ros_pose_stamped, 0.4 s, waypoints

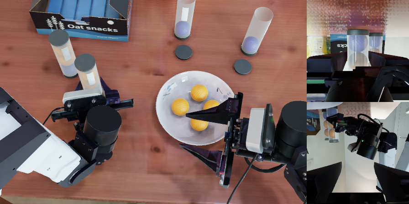R 238 -54 144, 20 97 -14, -98 20 -1, 57. L 381 151 46, 94 21 -26, -21 98 -1, 41. Camera -3 6 741, 44 1 -90, 4 -100 1
right_pose: {position: {x: 0.2384, y: -0.0535, z: 0.1438}, orientation: {x: -0.477, y: 0.584, z: 0.413, w: 0.511}}
right_gripper: {position: 0.0571}
left_pose: {position: {x: 0.3811, y: 0.1509, z: 0.0461}, orientation: {x: -0.087, y: 0.789, z: 0.063, w: 0.605}}
left_gripper: {position: 0.0414}

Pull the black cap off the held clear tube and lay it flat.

right_pose: {position: {x: 0.2422, y: -0.0491, z: 0.1429}, orientation: {x: -0.473, y: 0.588, z: 0.408, w: 0.514}}
right_gripper: {position: 0.0576}
left_pose: {position: {x: 0.3815, y: 0.1497, z: 0.0496}, orientation: {x: -0.090, y: 0.789, z: 0.060, w: 0.605}}
left_gripper: {position: 0.0000}
